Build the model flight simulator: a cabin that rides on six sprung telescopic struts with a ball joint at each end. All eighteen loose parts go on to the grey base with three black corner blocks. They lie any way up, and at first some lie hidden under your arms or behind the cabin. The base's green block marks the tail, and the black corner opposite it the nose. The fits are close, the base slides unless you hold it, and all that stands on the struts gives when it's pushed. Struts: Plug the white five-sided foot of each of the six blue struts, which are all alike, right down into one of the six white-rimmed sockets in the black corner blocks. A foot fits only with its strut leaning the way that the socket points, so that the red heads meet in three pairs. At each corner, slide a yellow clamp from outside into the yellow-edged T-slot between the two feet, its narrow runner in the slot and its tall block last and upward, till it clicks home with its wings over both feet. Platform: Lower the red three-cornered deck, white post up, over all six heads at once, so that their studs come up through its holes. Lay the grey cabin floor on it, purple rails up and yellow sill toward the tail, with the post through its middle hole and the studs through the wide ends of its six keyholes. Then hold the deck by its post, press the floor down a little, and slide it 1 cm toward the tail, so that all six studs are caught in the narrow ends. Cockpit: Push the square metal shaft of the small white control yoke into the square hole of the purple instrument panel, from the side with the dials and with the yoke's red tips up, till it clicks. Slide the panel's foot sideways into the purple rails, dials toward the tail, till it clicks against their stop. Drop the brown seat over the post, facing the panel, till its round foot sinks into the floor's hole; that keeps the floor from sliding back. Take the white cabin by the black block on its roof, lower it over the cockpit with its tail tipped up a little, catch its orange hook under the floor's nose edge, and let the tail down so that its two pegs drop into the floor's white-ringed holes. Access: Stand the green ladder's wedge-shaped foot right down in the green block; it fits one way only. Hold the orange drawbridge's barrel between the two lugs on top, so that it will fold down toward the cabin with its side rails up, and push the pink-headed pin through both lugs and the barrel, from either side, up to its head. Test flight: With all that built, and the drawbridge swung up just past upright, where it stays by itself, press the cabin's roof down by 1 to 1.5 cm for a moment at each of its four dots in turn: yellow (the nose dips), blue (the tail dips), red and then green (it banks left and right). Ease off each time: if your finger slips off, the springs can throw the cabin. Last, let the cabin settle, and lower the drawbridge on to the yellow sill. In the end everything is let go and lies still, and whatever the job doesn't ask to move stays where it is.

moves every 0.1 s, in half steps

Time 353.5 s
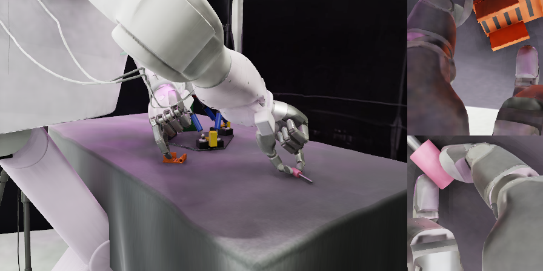C512 R555558443529588463409514461012e491483375 L482555472525597493519488403047e441455546

L503506499
L503506499
L501506498
L501506498500500500490
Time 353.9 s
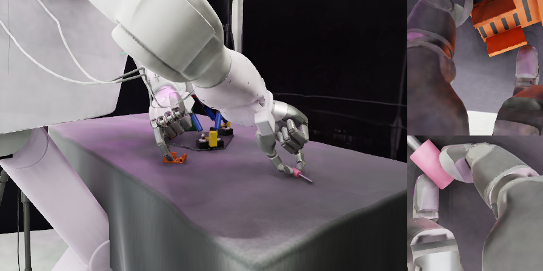C512 R555558443529588463409514461012e491483375 L483556472525597493520488403043e441456545

L500506500500500500490e508496491
L500504500e508494491
L503502499500500500492
L500504500500500500491
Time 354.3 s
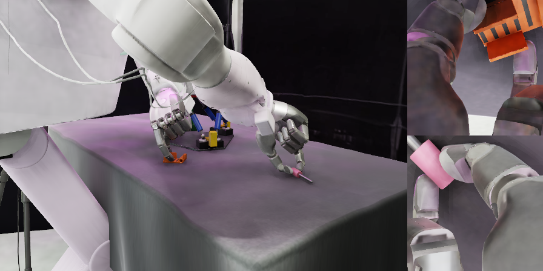C512 R555558443529588463409514461012e491483375 L483557472525597493519488403031e442455544

L500502500499500502471
L500500500499500502472
L500500500500500500473
L500500500500500500473
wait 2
L501490487496496502490e499502502
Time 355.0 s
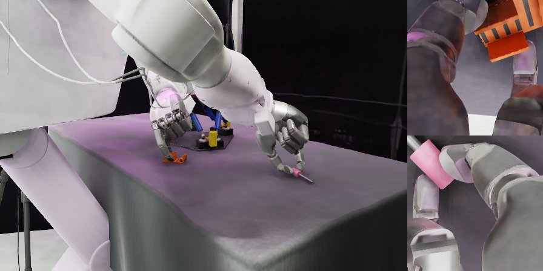C512 R555558443529588463409514461012e491483375 L483557471524597492520487403030e442456544

L511458451482484508490e494508506
L521414413462474513490e489516514
L530374394449466519490e484522519
L535342398442464524490e480526523
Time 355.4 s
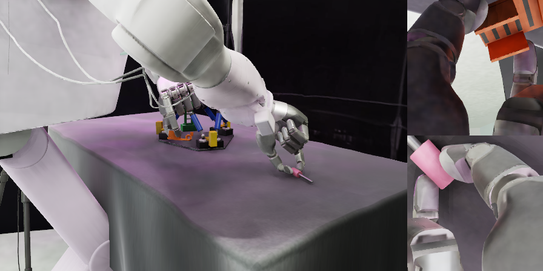C512 R555558443529588463409514461012e491483375 L489534452517593467543463418030e439459547

L535320416438468526490e477526523
L532314442440474527490e475524522
L527328470447480522490e477522519
L518364490459488518490e481518517
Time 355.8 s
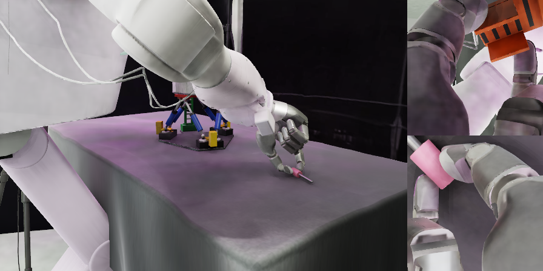C512 R555558443529588463409514461012e491483375 L495496441510574433565444448030e435464551

L510420499475494511490e488510509
L503472502491498504490e495504504
L500494500
hold
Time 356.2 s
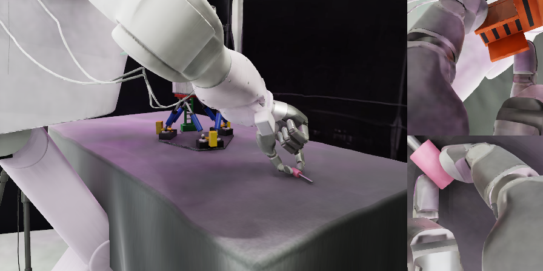C512 R555558443529588463409514461012e491483375 L496489441509569428567443453030e433466552

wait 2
L515494518498494503490e491504507
L553484571493478517490e473514521
L591478642485460533490e449526539
L600476705478448545490e427534550
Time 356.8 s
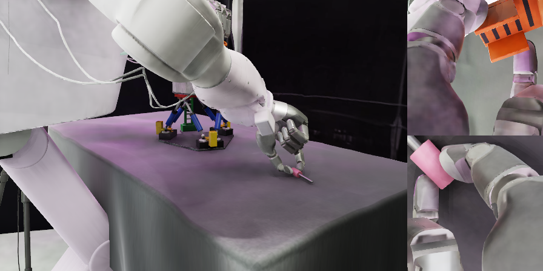C512 R555558443529588463409514461012e491483375 L509485463512565425585454474030e425469558

L582478755469446552490e409534551
L545482782463448550490e398530547
L501482777460454544490e395522540
L470482744462464533490e406514530
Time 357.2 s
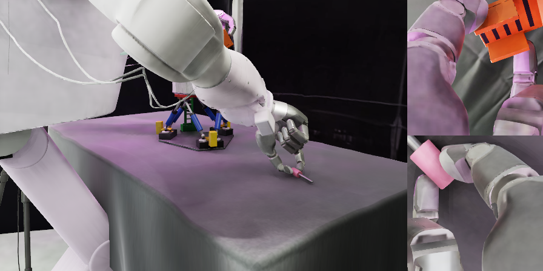C512 R555558443529588463409514461012e491483375 L516480521521547415598487517030e405475567

L456482688469474521490e425506521
L465486610482484510490e453502512
L487496539494494503490e482500503
L499500506
